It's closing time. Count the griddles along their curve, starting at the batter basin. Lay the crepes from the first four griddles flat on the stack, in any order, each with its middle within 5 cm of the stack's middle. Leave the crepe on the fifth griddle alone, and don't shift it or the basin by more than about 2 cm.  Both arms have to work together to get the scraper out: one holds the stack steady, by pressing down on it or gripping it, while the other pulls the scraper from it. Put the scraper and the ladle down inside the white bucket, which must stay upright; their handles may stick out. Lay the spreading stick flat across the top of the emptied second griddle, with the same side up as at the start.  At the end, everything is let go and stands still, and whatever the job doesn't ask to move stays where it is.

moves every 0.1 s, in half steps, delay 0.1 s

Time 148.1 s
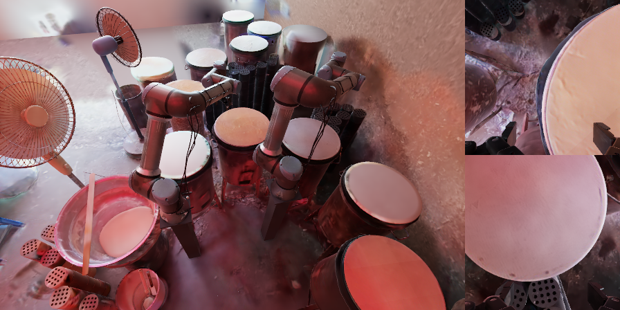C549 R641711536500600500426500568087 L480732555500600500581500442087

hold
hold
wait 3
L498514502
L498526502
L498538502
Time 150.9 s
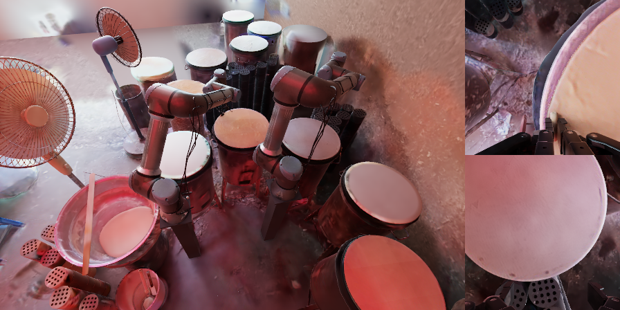C549 R641711536500600500426500568087 L480745555500600500581500442009

L500498500500500500492
L500498500500500500492
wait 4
L500488500
L500476500
L500464500
L500454500
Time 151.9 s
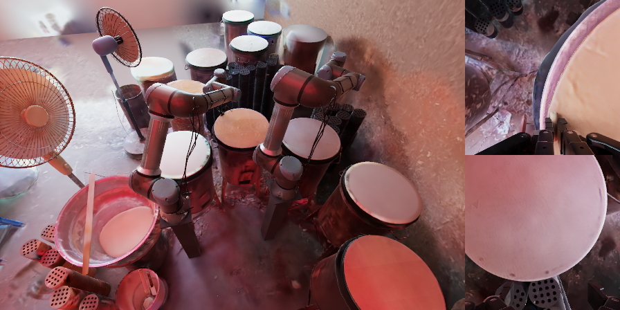C549 R641711536500600500426500568087 L480744555500600499581500442009

L500450500
L500450500
L500462500
L500474500
L500484502
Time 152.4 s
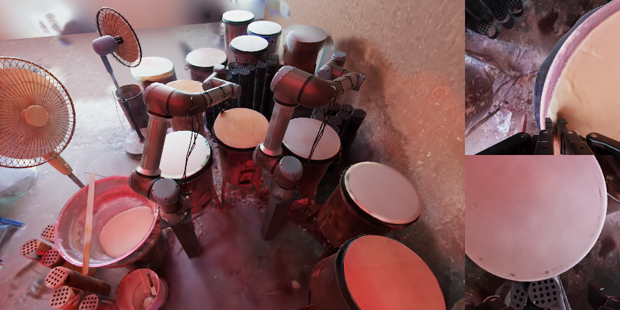C549 R641711536500600500426500568087 L480737555500600499581500442009

L500490502
L500494502
hold
hold
hold
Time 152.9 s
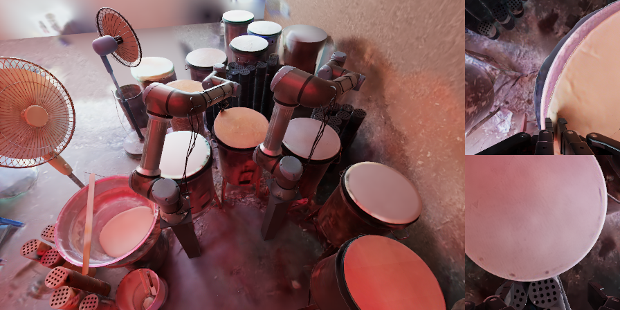C549 R641711536500600500426500568087 L480736555500600500581500442009

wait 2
L486488516506502503492
L448448559517508510492
L385388618533514525492
L315312673547520539492
L334332649542516536492
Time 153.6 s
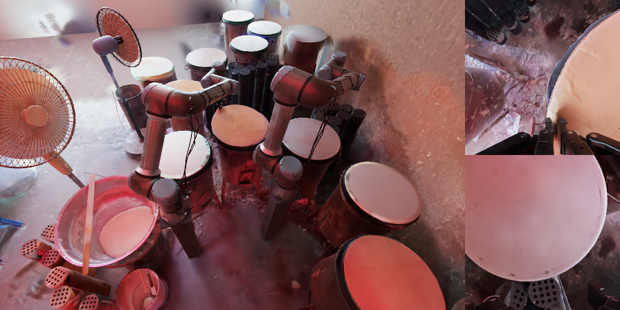C549 R641711536500600500426500568087 L472728564495599509579510439009

L372370608530512528492
L335330615535512537492
L285276624540512548492
L310304603535510543492
L355348573526506534492
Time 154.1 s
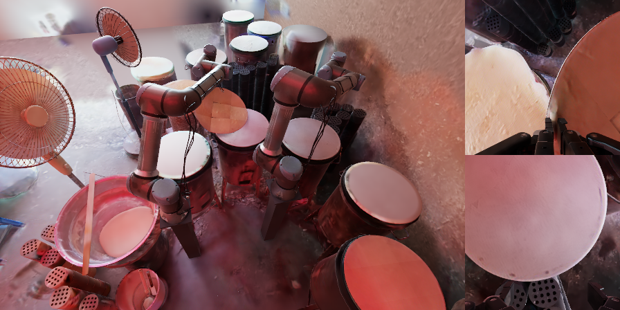C549 R641711536500600500426500568087 L445701585476592530569538438009

L336326565525504538492
L325314555525502542492
L353344543519502535492
L373362529516500530492
L417410515509500519492
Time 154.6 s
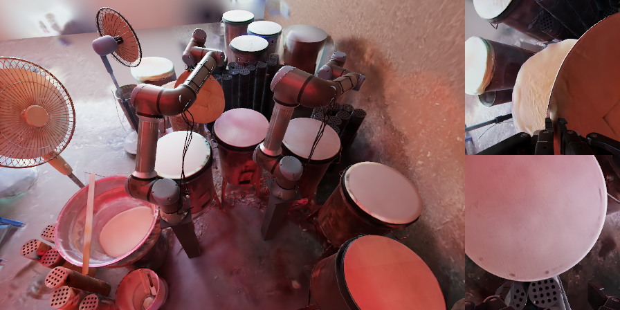C549 R641711536500600500426500568087 L424678593462583540560556442009

L451444507506500513492
L473470504503500506492
L486484502
L494492501
L496496499
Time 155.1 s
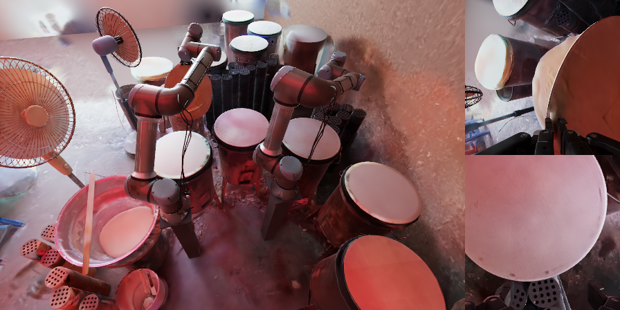C549 R641711536500600500426500568087 L416670594456579543556561444009

hold
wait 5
L494512515
L476540555506500503492
L447586608511502508492
L409640663516502512492
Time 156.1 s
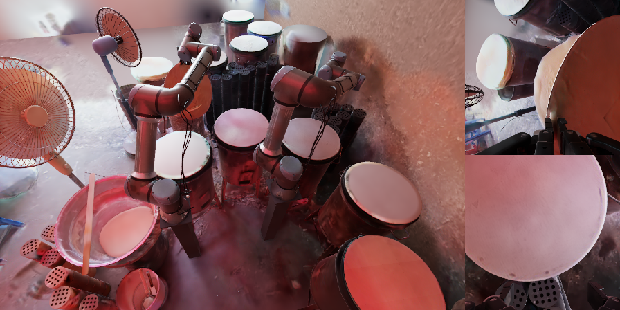C549 R641711536500600500426500568087 L414671598456578544555563445009

L418624642515502512492
L387662662518502515492
L357696664520500519492
L380664629516500516492
L354690623518498519492
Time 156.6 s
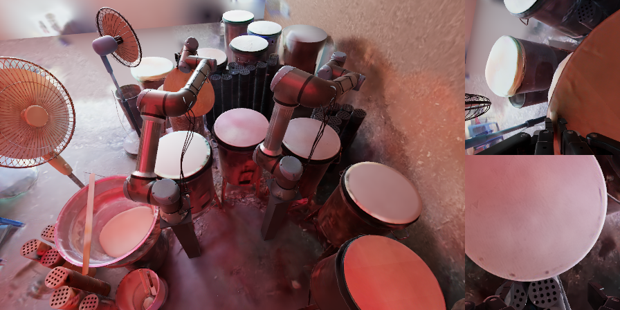C549 R641711536500600500426500568087 L398695622450570551550571451009

L345698604517498521492
L375658576514498516492
L377654560512498516492
L402622539510498514492
L430586525507498509492
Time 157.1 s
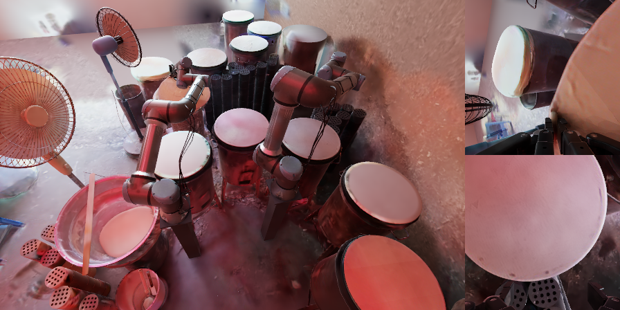C549 R641711536500600500426500568087 L380717634445562556544578456009

L455556516505498507492
L475532509
L487518504
L494510503
L498508502
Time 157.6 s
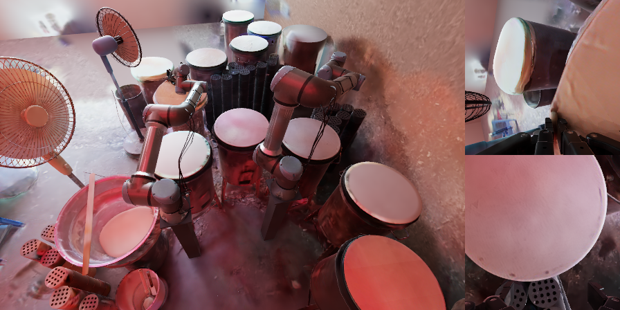C549 R641711536500600500426500568087 L373725636442559557542581459009

L500506502
hold
hold
hold
hold
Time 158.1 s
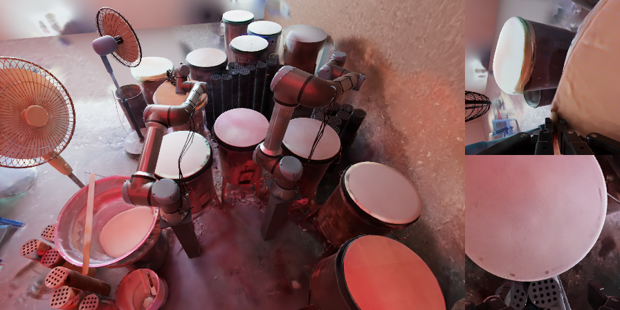C549 R641711536500600500426500568087 L372726637442558557541581459009

L500498498498500500518
L500498498498500500518
L500498498498500500518
L500496500500500500518
L500496500500500498507
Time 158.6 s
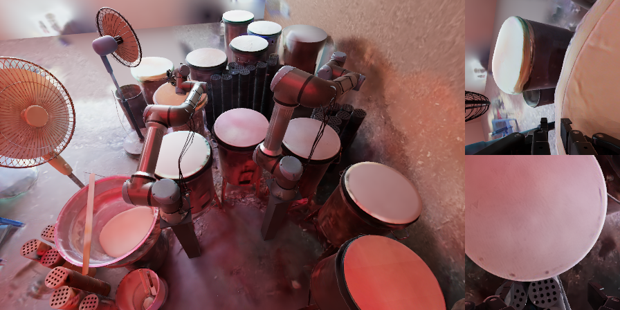C549 R641711536500600500426500568087 L372727637442559556541581458023

L500494500
L500496500
L500496500
hold
hold
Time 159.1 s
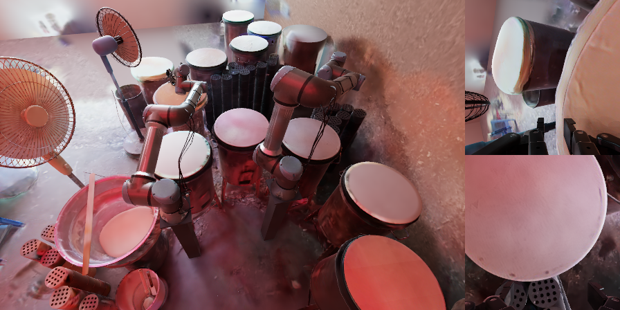C549 R641711536500600500426500568087 L373726637442559556542581458026

hold
hold
L503492494500500502514
L505480491500500502514
L506470485500500502514
L510462483500500500514
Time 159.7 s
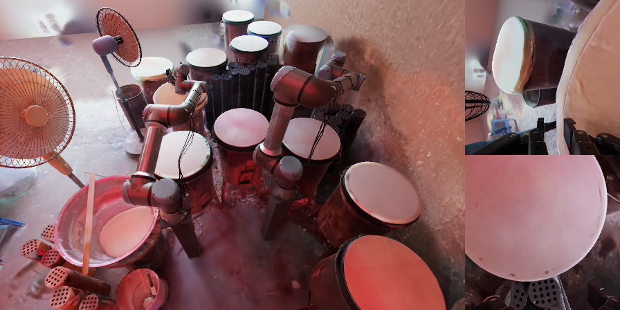C549 R641711536500600500426500568087 L372725636442559556542581459038

L511458481
L511456479
L513456480
L513458480
L513458480500502500515
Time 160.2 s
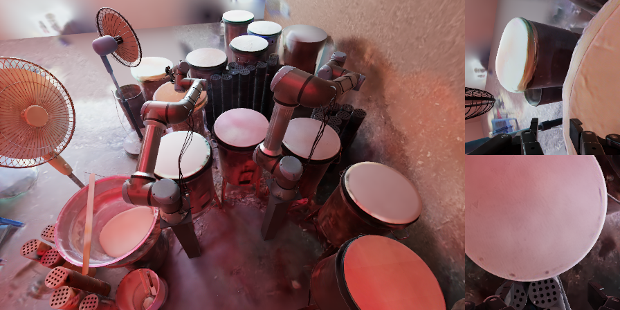C549 R641711536500600500426500568087 L374718633442559556542581459040

L513458480500500502515
L513458480500500502515
L513456480500500502514
L511456477
L511456477
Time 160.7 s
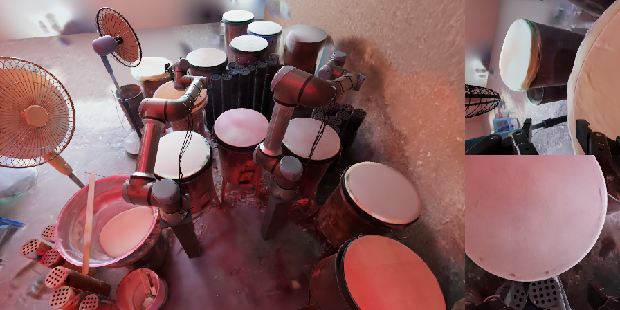C549 R641711536500600500426500568087 L375712630442559556542581458055

L511456477
L511458479
L510470485
L508480489
L505490495
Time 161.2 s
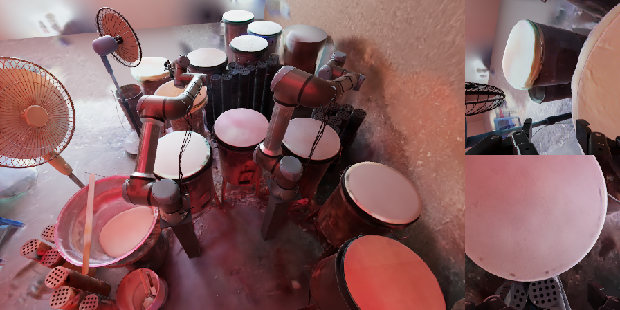C549 R641711536500600500426500568087 L377706627442559556542581458054

L505494497
L504498499
hold
hold
hold
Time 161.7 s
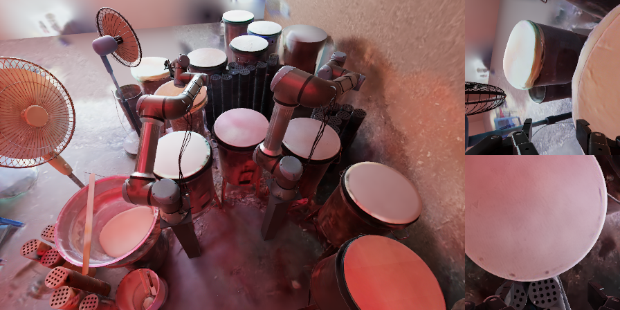C549 R641711536500600500426500568087 L377705626442559556542581458054

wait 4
L487504494
L457512478495500495500
L410524447487498492500
L355538408478496487500
L305554361470494482500
L335548379474496484500
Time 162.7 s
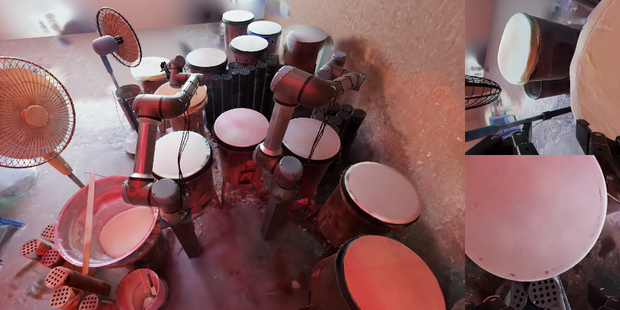C549 R641711536500600500426500568087 L365709619444564552545577454054

L308560335468494480500
L293570286465492473500
L331558318471494476500
L318570263468490469500
L369552319477492475500
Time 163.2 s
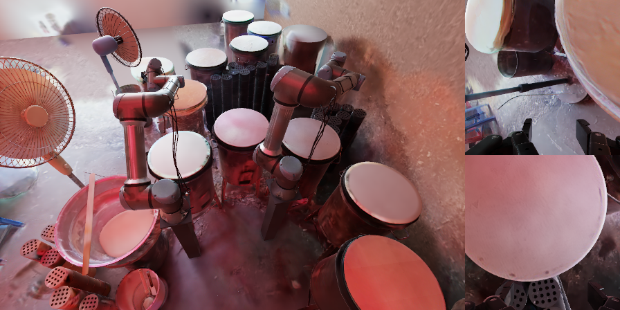C549 R641711536500600500426500568087 L339717596449577540554564445054

L359566259474490468500
L396550312481492475500
L389564249476490467500
L420548303481492473500
L420560241479488463500
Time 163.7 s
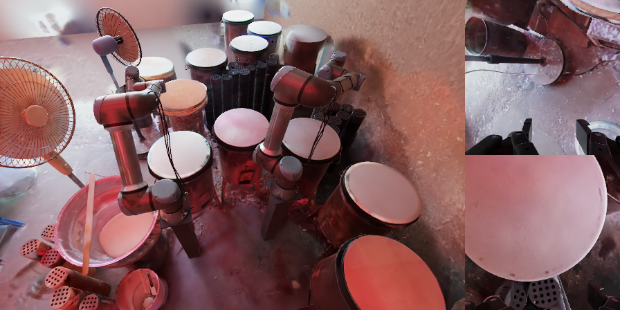C549 R641711536500600500426500568087 L320726564460588527565548441054

L445546299486490472500
L450556243485488464500
L466542304488490472500
L477550257487488464500
L494552231488484458500
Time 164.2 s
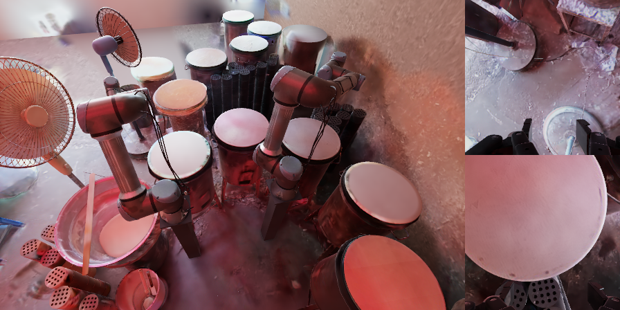C549 R641711536500600500426500568087 L310734527475596516575530441054

L502542278490486466500
L515542270493486463500
L527540284495486465500
L533536303496486467500
L532528341498488473500
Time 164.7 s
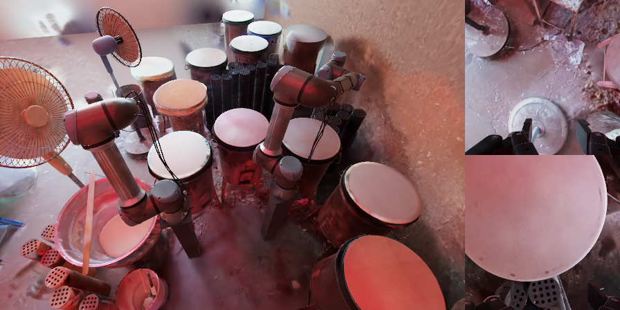C549 R641711536500600500426500568087 L311741491493599511584512446054

L525520392498492482500
L517512438499496490500
L509506467
L504504484
L503502492
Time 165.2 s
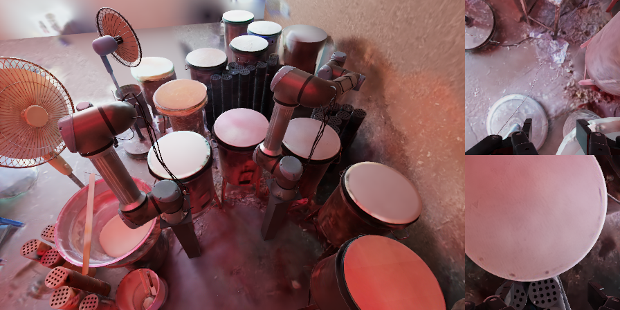C549 R641711536500600500426500568087 L314743478500600510586505449054

hold
hold
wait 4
L490502486500496500500
L467510443500484500500
L438524377498468498500
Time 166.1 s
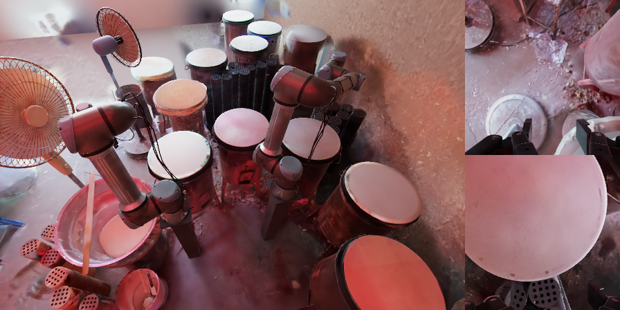C549 R641711536500600500426500568087 L314743477500599510586505450054

L413538296496450497500
L399552220496434497500
L421544263496444497500
L431550218496436497500
L456538290496452497500
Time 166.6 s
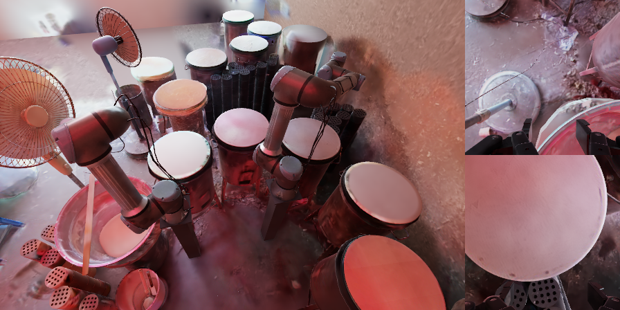C549 R641711536500600500426500568087 L301749445499600509597503474054

L468544245496442497500
L487550210496432497500
L496540261496444497500
L515544242496438497500
L532542250497440495500
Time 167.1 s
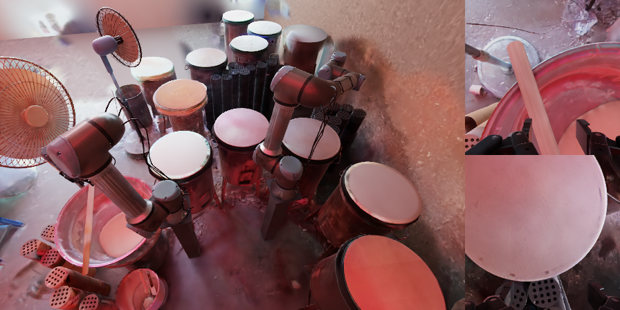C549 R641711536500600500426500568087 L297756407498600506600502505054

L542540266497442495500
L542532308499452496500
L534522369498468498500
L523514422498480500500
L514508459500490500500
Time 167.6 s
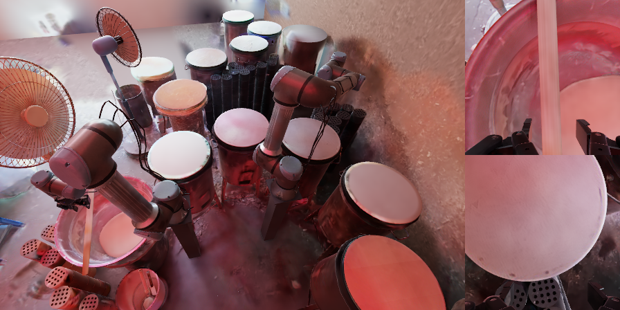C549 R641711536500600500426500568087 L303761378499600505596500529054

L507504481
L503502490
L501500496
hold
hold
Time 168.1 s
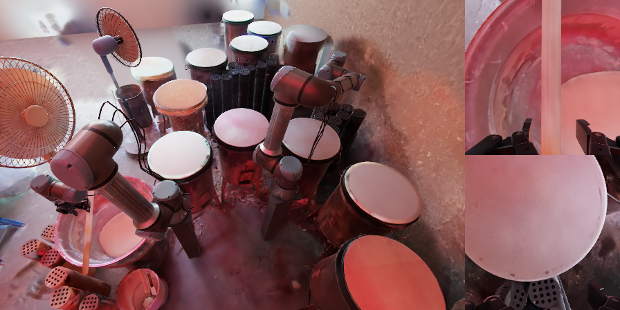C549 R641711536500600500426500568087 L303761375498600505595500531054

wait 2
L500512502
L500524502
L500536502
L502546500
L504550501
L504550501
